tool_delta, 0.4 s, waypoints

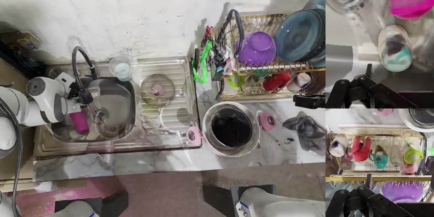R 442 560 215, -3 89 46, -100 0 -6, 87. L -470 981 386, -4 96 27, -99 0 -16, 88. Camera 1101, 0 95 31, 100 0 0

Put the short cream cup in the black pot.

L500499556500500500500
